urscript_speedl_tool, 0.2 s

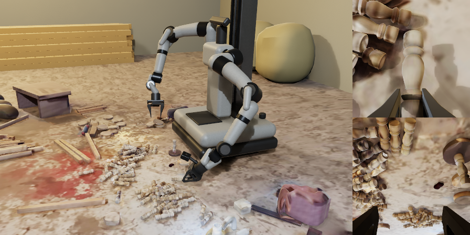R -124 689 1918, 1 89 -46, 100 0 3, 54. L 43 840 1429, -68 70 21, 27 -3 96, 18. Camera 890, 0 34 94, 100 0 0

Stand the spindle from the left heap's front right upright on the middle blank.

speedl(in_tool([0.000, 0.000, 0.000, 0.00, 0.00, 0.00]), a=5) # right
rq_move(98) # right
speedl(in_tool([0.134, 0.071, -0.034, -0.01, -0.93, 0.06]), a=5) # left
rq_move(245) # left
